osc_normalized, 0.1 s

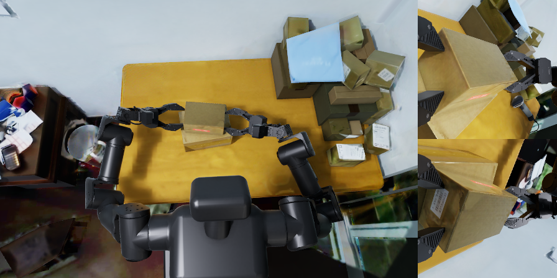R 454 -79 182, 37 81 -45, 86 -12 50, 60. L 481 113 183, 17 -89 -43, -83 11 -55, 60. Camera -11 29 1258, 34 -2 -94, -5 -100 1

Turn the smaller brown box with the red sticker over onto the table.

[-0.001, -0.003, 0.024, 0.000, 0.000, 0.000, -0.11, 0.000, 0.002, 0.022, 0.000, 0.000, 0.000, -0.11]
